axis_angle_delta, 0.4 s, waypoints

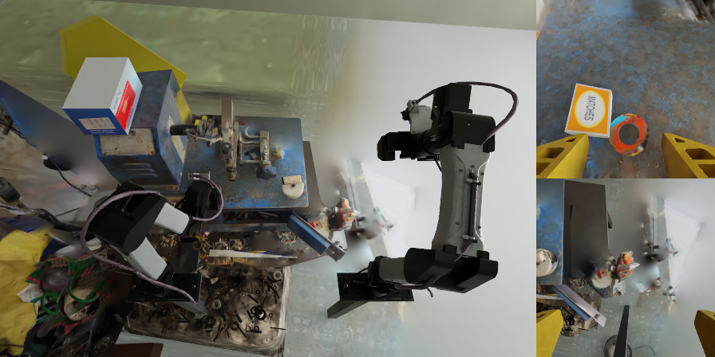R 277 -345 572, 46 4 -89, 3 -100 -3, 93. L 326 218 278, 80 0 -60, 0 -100 0, 51. Camera -163 -9 1193, 50 1 -86, 0 -100 -1

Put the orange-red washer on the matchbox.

right position: 0.0 0.0 0.0; rotation: 0.36 -0.77 -0.53 0.1; gripper: 9.4
left position: 1.0 -0.2 0.0; rotation: 0.35 -0.11 -0.93 0.5; gripper: 5.1
